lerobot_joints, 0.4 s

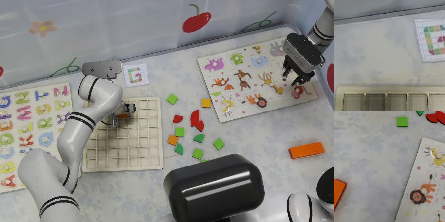R joints 52 68 -119 -34 -90 -92 59, 374 -380 132, -6 16 -98, 94 35 0, 30. L joints -61 -109 113 50 132 71 -206, 446 87 27, 21 -13 -97, -22 -97 8, 34. Camera -47 97 1212, 36 -11 -93, -28 -96 0
{"right_j1.pos": 52.3, "right_j2.pos": 67.8, "right_j3.pos": -118.9, "right_j4.pos": -33.6, "right_j5.pos": -90.0, "right_j6.pos": -91.5, "right_j7.pos": 59.5, "right_grip.pos": 47, "left_j1.pos": -61.5, "left_j2.pos": -108.6, "left_j3.pos": 112.6, "left_j4.pos": 49.5, "left_j5.pos": 131.8, "left_j6.pos": 70.8, "left_j7.pos": -206.0, "left_grip.pos": 53}

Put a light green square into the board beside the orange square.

{"right_j1.pos": 52.3, "right_j2.pos": 67.8, "right_j3.pos": -118.9, "right_j4.pos": -33.6, "right_j5.pos": -90.0, "right_j6.pos": -91.5, "right_j7.pos": 59.5, "right_grip.pos": 47, "left_j1.pos": -59.7, "left_j2.pos": -108.2, "left_j3.pos": 115.6, "left_j4.pos": 59.5, "left_j5.pos": 132.5, "left_j6.pos": 70.1, "left_j7.pos": -200.1, "left_grip.pos": 57}
